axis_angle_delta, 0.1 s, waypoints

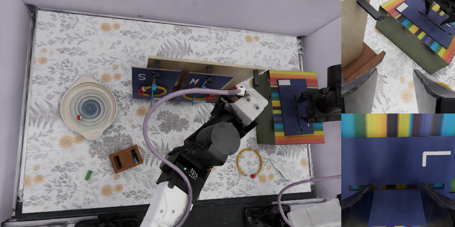R 412 -388 137, 2 -51 -86, -100 -8 3, 56. L 381 -57 259, 57 -80 -19, -73 -60 33, 44. Camera 315 218 702, 12 -19 -97, -1 -98 19

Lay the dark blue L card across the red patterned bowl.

right position: 0.3 0.4 -0.4; rotation: 0.13 -0.97 0.19 1.5; gripper: 5.7
left position: 0.0 0.0 0.1; rotation: -0.14 0.11 0.98 0.5; gripper: 4.5
